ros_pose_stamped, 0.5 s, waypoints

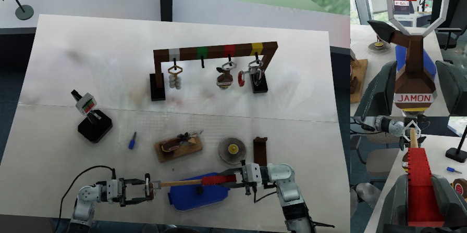R 249 -102 210, -13 97 -19, 99 14 3, 22. L 217 118 133, 14 -99 -2, -99 -14 -1, 43. Camera 73 27 1132, 37 1 -93, 6 -100 1
right_pose: {position: {x: 0.2490, y: -0.1020, z: 0.2096}, orientation: {x: -0.499, y: -0.587, z: -0.426, w: 0.474}}
right_gripper: {position: 0.0220}
left_pose: {position: {x: 0.2165, y: 0.1185, z: 0.1329}, orientation: {x: 0.537, y: -0.469, z: 0.531, w: 0.459}}
left_gripper: {position: 0.0425}

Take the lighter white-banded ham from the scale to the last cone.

right_pose: {position: {x: 0.2490, y: -0.1019, z: 0.2097}, orientation: {x: -0.499, y: -0.587, z: -0.426, w: 0.474}}
right_gripper: {position: 0.0000}
left_pose: {position: {x: 0.2116, y: 0.1608, z: 0.1357}, orientation: {x: 0.537, y: -0.467, z: 0.535, w: 0.455}}
